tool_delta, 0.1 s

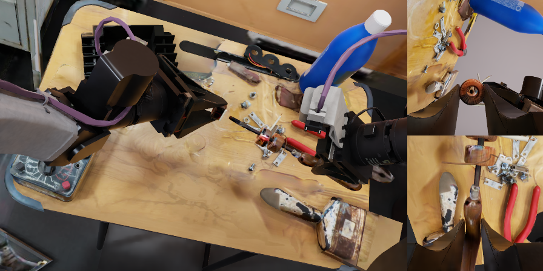R 327 590 220, -48 86 16, 31 -1 95, 19. L 157 588 297, 81 38 45, 20 -89 40, 28. Camera 698, 22 90 38, 97 -24 0

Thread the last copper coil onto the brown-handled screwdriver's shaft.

R500500500500500500481 L497503500499499499487
